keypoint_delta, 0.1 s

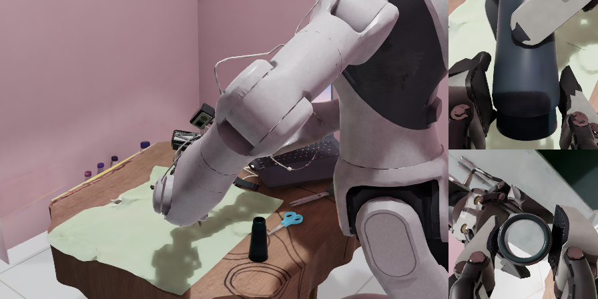R -77 593 1194, -74 2 -67, -47 71 53, 41. L -74 623 1166, 0 38 93, 99 12 -5, 50. Camera 817, 0 42 91, 100 0 0

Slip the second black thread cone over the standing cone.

R500500500490516512511484488 L500500500483498501517502499
